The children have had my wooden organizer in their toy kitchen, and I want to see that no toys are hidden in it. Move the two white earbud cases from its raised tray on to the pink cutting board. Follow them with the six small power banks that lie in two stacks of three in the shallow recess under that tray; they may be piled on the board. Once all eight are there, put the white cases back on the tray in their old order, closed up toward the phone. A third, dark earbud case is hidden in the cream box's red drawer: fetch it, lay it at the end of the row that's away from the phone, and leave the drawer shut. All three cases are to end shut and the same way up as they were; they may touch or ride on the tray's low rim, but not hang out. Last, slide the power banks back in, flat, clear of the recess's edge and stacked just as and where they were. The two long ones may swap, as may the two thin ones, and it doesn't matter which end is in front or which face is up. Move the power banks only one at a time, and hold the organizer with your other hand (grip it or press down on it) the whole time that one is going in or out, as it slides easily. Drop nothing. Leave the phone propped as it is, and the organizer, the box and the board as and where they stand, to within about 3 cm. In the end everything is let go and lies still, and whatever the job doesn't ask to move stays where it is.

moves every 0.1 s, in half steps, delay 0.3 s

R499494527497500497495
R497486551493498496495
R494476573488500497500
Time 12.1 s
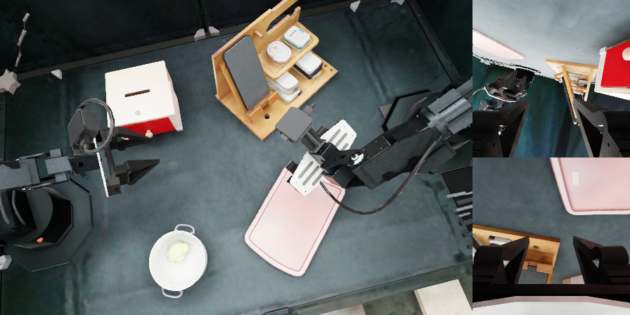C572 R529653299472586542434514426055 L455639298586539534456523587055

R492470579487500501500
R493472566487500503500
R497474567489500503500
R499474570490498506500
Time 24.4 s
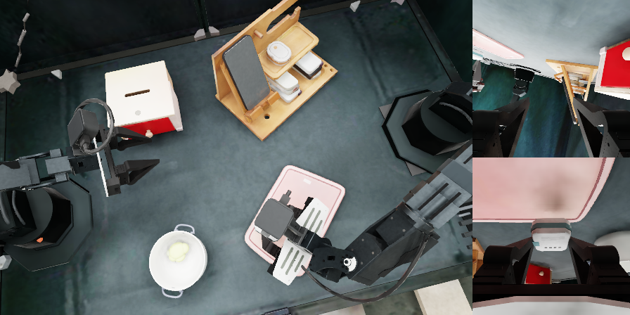C572 R511656260448579532448500415042 L455639298586539534456523587055

R495504486
R495504486
R497502489
R497500487
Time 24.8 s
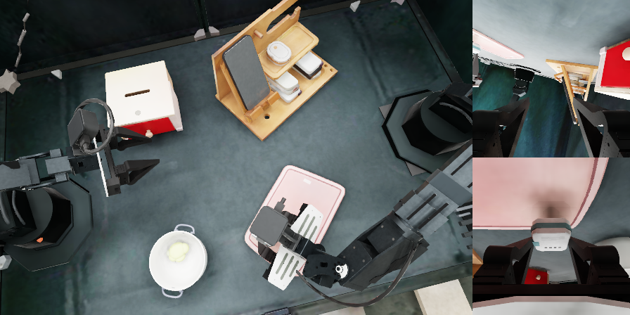C572 R509659258448579532448500415042 L455639298586539534456523587055

R495502488
R497500489
R498496491
R498492491
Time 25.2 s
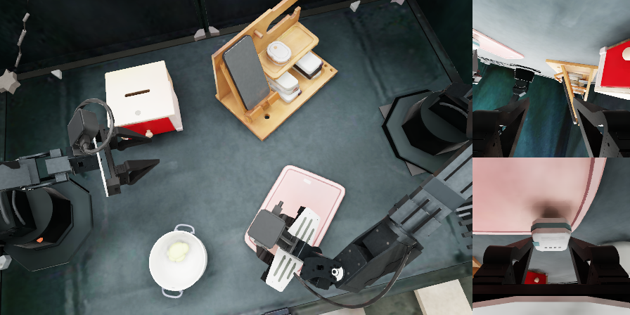C572 R508661257448579531448500415042 L455639298586539534456523587055

R500490492
R500490494
R501488494
R501488494
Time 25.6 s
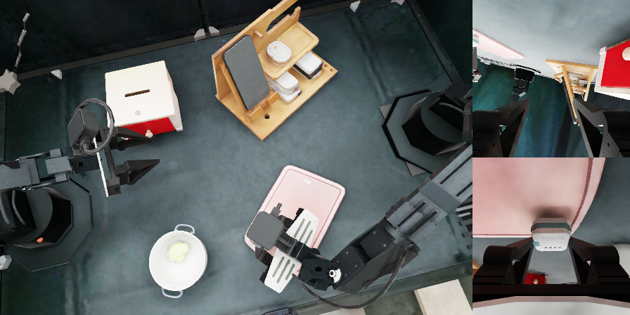C572 R508662257448579531448500414042 L455639298586539534456523587055

R501490494
R501490496
R499490498
R498492500
R498494501
R498494500
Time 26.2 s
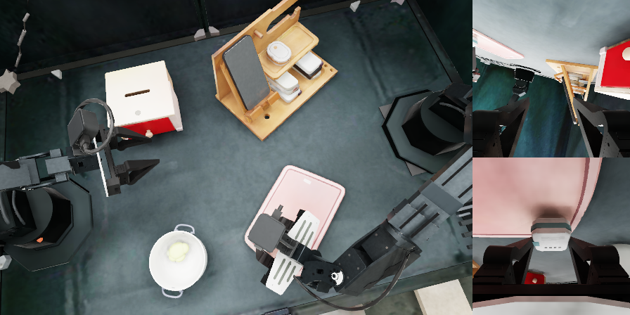C572 R508662256447579531449500414042 L455639298586539534456523587055

R498494501
R500494500
hold
hold
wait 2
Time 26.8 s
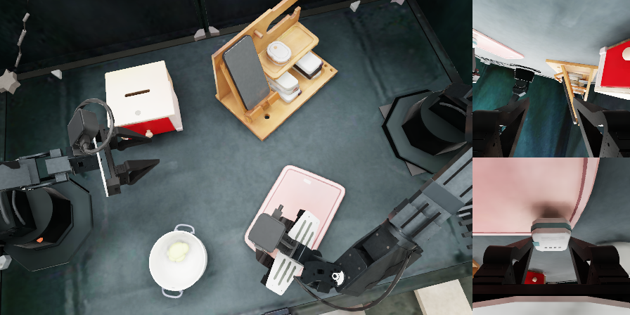C572 R508661256447579531449499414042 L455639298586539534456523587055

R501506502
R505510505500500498490
R506512508503498497490
R508516510505500495490
R508516508
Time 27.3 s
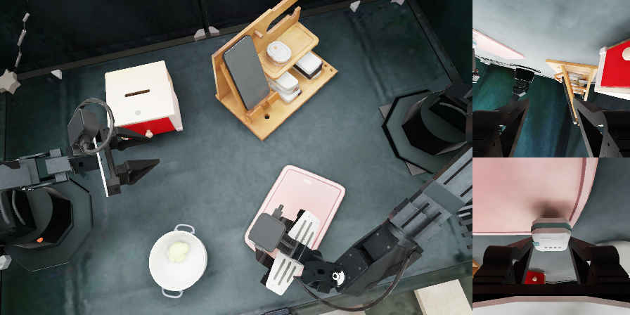C572 R508661256446579531449499414042 L455639298586539534456523587055

R506516508
R507520506
R507522506
R507524506
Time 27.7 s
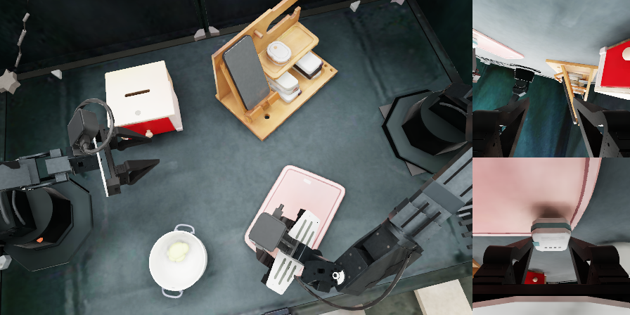C572 R508662256447579531448499414042 L455639298586539534456523587055

R507526506
R506528508505498497490
R506530508505498495490
R509532506505500495490
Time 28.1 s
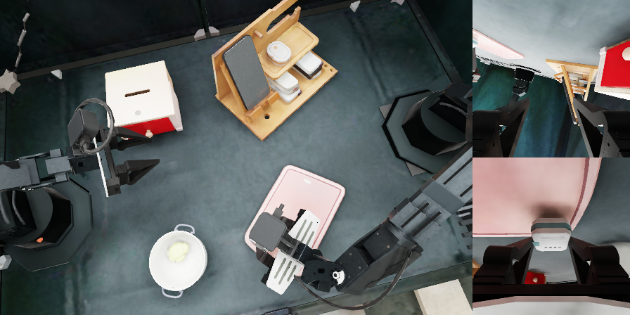C572 R508662256447579531448499414042 L455639298586539534456523587055

R509532506505500495490
R509532506505500495490
R509532506505500495490
R509530506505498495490
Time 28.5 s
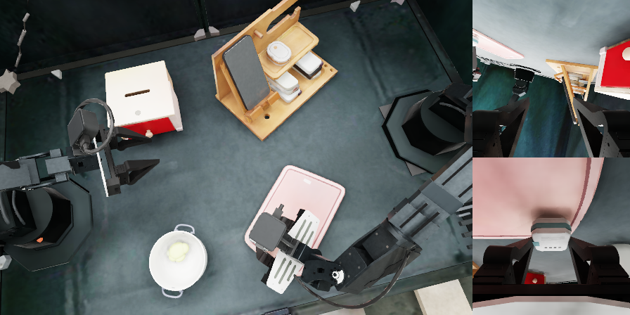C572 R508663256446578531449499414042 L455639298586539534456523587055

R509528506505500495490
R511528507505500495490
R511530507506500493490
R511528507506498493490
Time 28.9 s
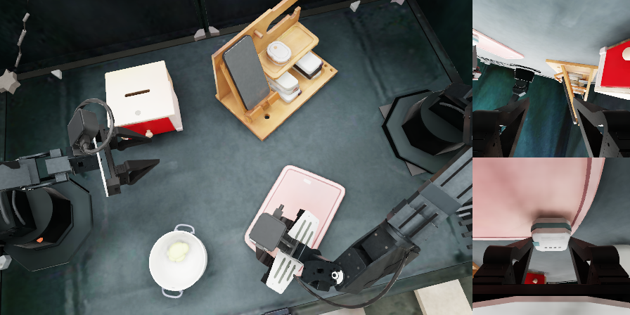C572 R508663256446578531448498414042 L455639298586539534456523587055

R500500500500500500490
R500500500
hold
hold
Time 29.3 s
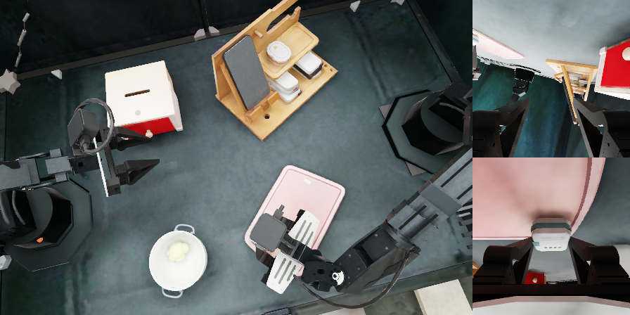C572 R508663256445578531449499414042 L455639298586539534456523587055

R502504500500500498514
R502502500500500500509
R502502500500500500506
hold
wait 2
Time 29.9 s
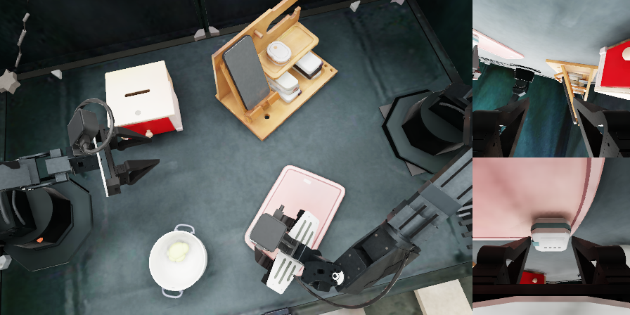C572 R508663256446578531449498414051 L455639298586539534456523587055

R497470497
R494438492497500503500
R495408497495500505500
R501394504495500503500
R517422529498502501500
R530452551498506500500
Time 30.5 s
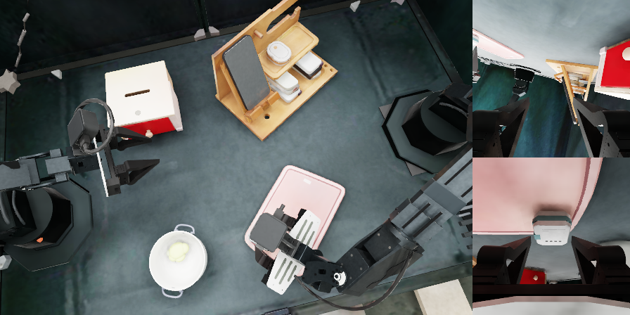C572 R508659256446578532448499414051 L455639298586539534456523587055

R537478565500508498500
R539486574502508499500
R540490578500508500500
R536492569500508500500
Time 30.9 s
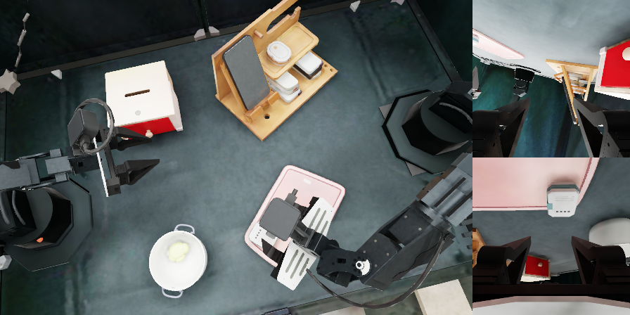C572 R512648261446578531448498414051 L455639298586539534456523587055

R534492569500508500500
R537494571500508500500
R534492569500508500500
R536494569500508500500
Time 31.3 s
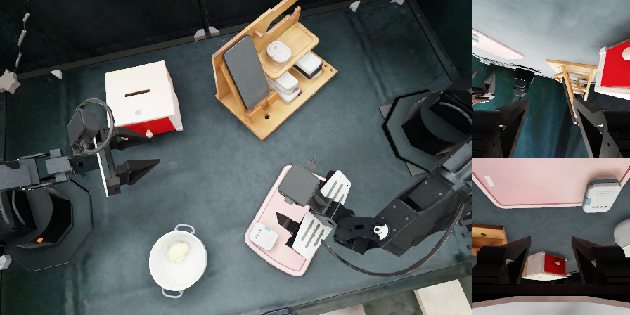C572 R520646273448578534445499417051 L455639298586539534456523587055

R537496573500508500500
R536498569500508500500
R532498570502508499500
R532498576502508499500
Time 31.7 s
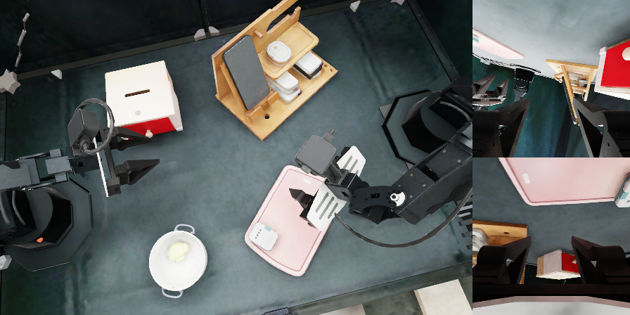C572 R527645284449578535441498419051 L455639298586539534456523587055

R529498573502508499500
R524498576502508499500
R519500579503506497500
R516500576503506497500
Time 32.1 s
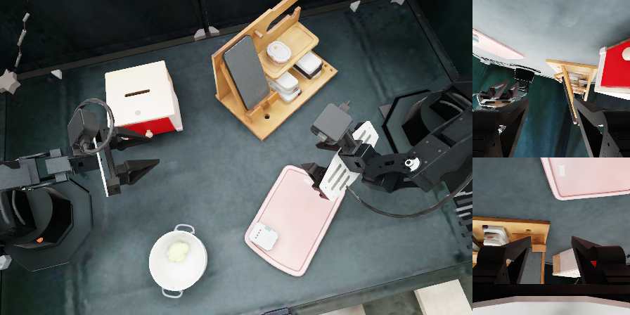C572 R533643296450578537438497422051 L455639298586539534456523587055

R509502579503508497500
R504502582501508496500
R501502579501506496500
R493498577501508496500
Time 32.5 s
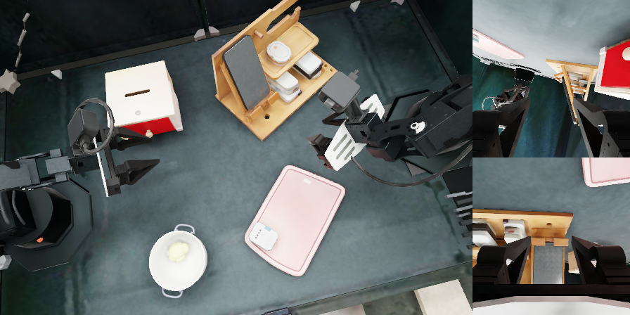C572 R536642309451578539435497424051 L455639298586539534456523587055

R483494576500508498500
R480492571500508498500
R477496575500508498500
R471496575500506498500
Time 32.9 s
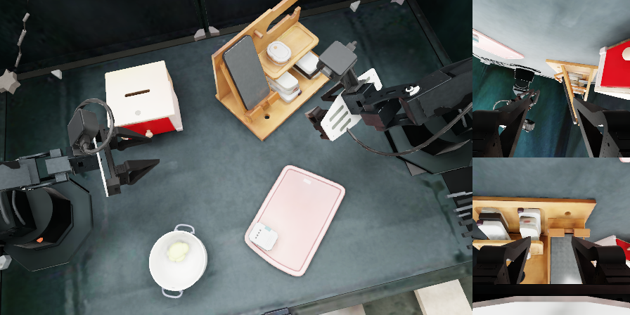C572 R535641322453578541432498427051 L455639298586539534456523587055

R473500572500506498500
R474500568500506498500
R474500560499506498500
R476500552499506498500
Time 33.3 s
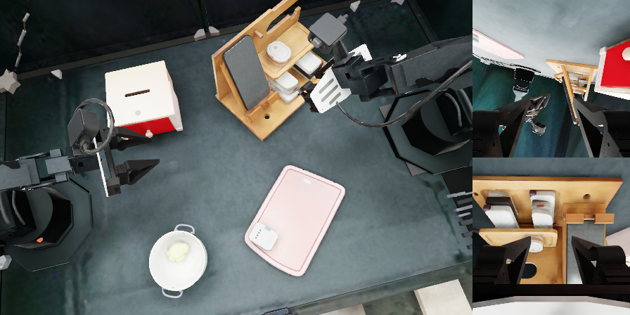C572 R532639335455578544429498430051 L455639298586539534456523587055

R480502545
R483502535
R484504521
R489506520499502498500
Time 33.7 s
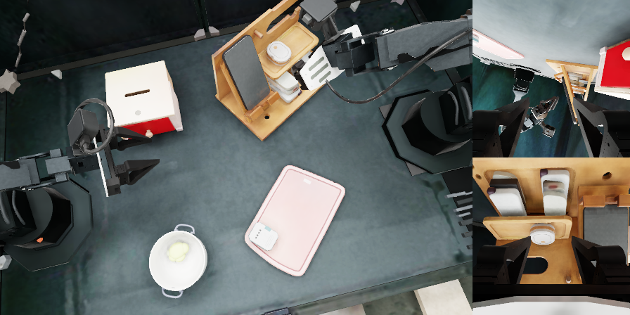C572 R530638345457578545426498432051 L455639298586539534456523587055

R489508518
R491508520499502496500
R491508518
R493508519
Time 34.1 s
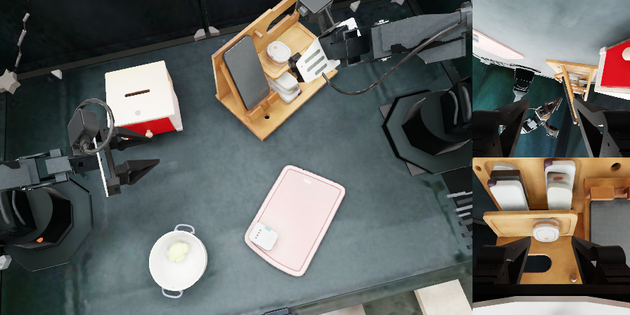C572 R529638349457578545426499433051 L455639298586539534456523587055

R492508516499502496500
R491508518
R493508513
R494508509
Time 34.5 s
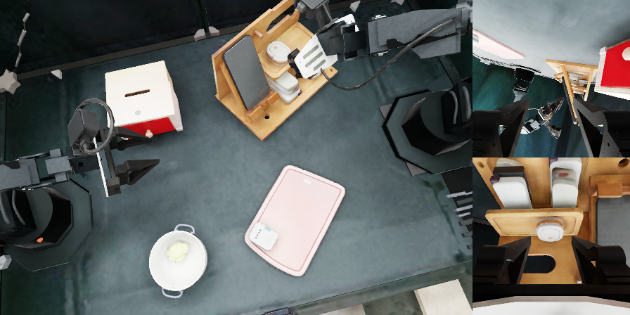C572 R528639351458579546425499433051 L455639298586539534456523587055

R492506506
R491506504
R493506504
R493506504
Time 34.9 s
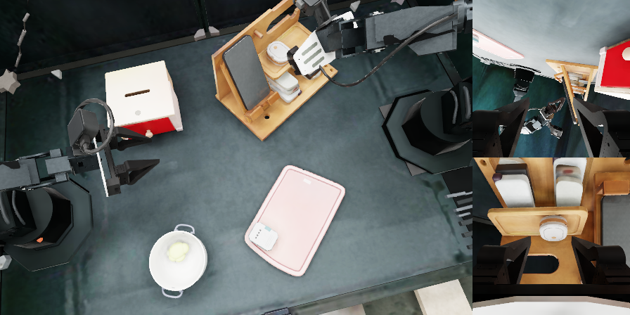C572 R529639353459579546425500434051 L455639298586539534456523587055

R493504502
R495502503
R498500501
hold
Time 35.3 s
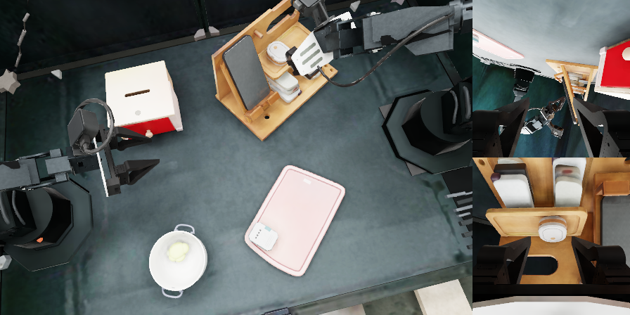C572 R528639353460579546425500434051 L455639298586539534456523587055

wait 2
R491508512500500500492
R479516526500500502492
R471522534501500502507
R473524532501500502511
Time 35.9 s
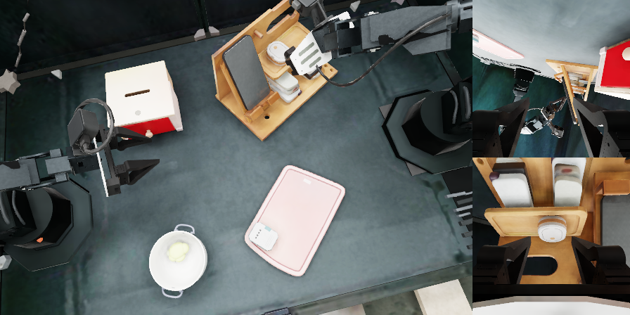C572 R527640353460579546425500434049 L455639298586539534456523587055

R481516520500500502507
R486514515
R487514511
R489516512
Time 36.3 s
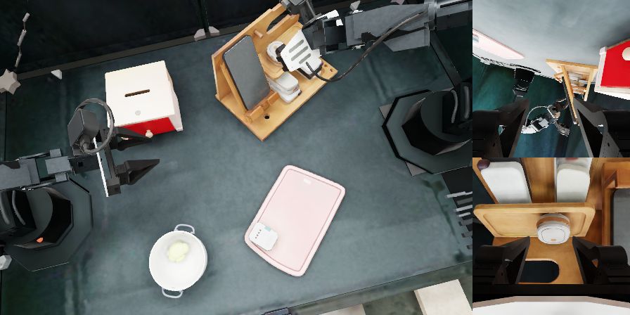C572 R523644359460579546425500434054 L455639298586539534456523587055

R492510508
R494508507
R493508504
R492508506
